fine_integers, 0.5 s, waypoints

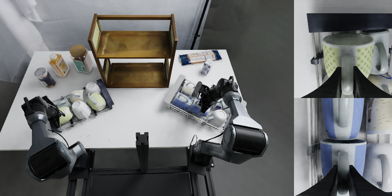R 237 -317 132, 20 13 -97, 85 -52 10, 12. L 188 412 131, 28 13 -95, 84 45 31, 12. Camera -162 -22 900, 49 -2 -87, -2 -100 0
23676,-31652,13172,-26949,-15339,-3758,1206,18790,41209,13143,15150,25218,3814,1185

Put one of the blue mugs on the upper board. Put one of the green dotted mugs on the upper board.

27164,-29771,23969,-28033,-14911,-7129,0,21785,40932,23185,17236,21853,6240,0
